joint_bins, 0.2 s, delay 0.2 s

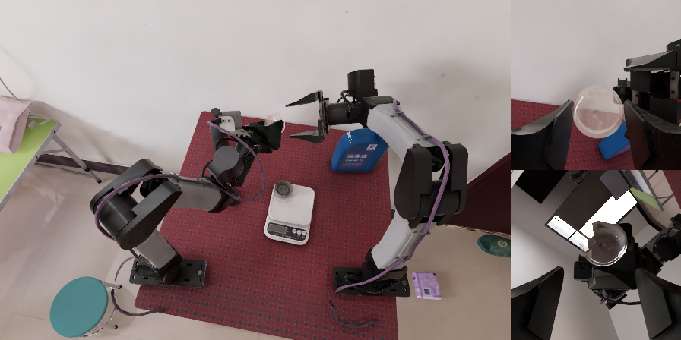R joints 9 104 80 -29 -65 81, 365 -46 253, 11 93 -34, -69 -18 -70, 77. L joints -42 91 31 73 -20 -31, 356 13 247, 91 -36 21, -41 -72 57, 54. Camera -141 32 864, 49 2 -87, 5 -100 0

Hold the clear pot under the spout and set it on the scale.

133 129 125 140 131 136 229 128 128 129 127 128 128 119
